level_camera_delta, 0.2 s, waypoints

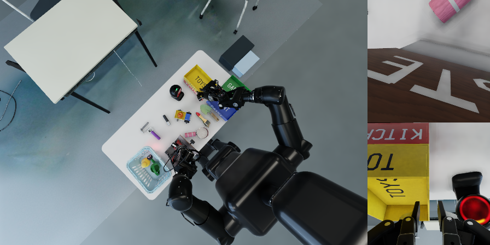R 115 916 323, -43 77 47, -74 0 -68, 29. L -41 960 -86, -20 97 14, 82 24 -52, 41. Camera 1047, 0 100 10, 100 0 0

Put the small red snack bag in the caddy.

R494525506500500499500 L502514499500500500499
